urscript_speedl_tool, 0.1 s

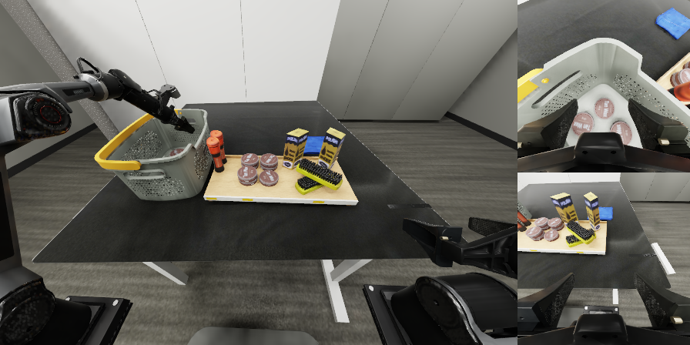R 309 237 124, -1 63 78, 100 -1 2, 106. L -304 283 581, 42 79 45, 76 -3 -65, 89. Camera 439, -1 68 73, 100 1 0

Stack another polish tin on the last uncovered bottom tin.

speedl(in_tool([0.000, 0.000, 0.000, 0.00, 0.00, 0.00]), a=5) # right
rq_move(2) # right
speedl(in_tool([-0.133, 0.007, 0.198, 0.00, -0.54, 0.02]), a=5) # left
rq_move(39) # left
